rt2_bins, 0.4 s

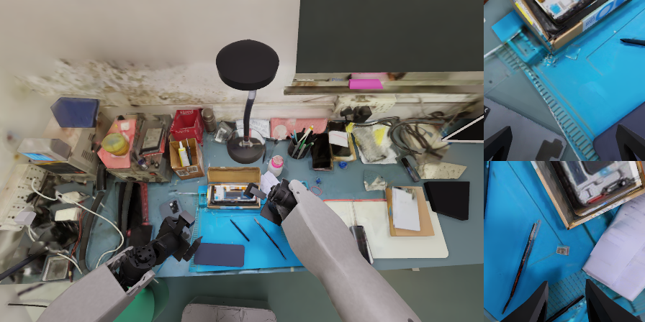R 590 -141 97, 3 7 -100, 90 -43 0, 32. L 509 130 77, 46 -29 -84, -57 -82 -3, 89. Base. Head 0 63. Camera 456 -53 760, 43 3 -90, 6 -100 0

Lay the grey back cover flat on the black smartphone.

0 128 128 128 128 128 128 166 137 157 125 127 130 234 0 128 128 128 128 128
